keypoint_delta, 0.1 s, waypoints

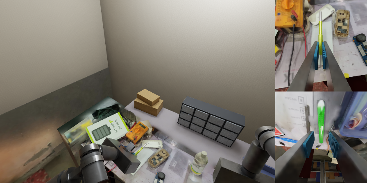R 316 580 154, -11 97 -24, 89 -1 -46, 31. L -17 586 336, 39 82 42, 73 1 -68, 7. Base. Camera 643, 0 56 83, 100 0 0

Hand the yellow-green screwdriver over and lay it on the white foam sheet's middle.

R500503500494500502503500498 L501501500496500505506500496 B500500500
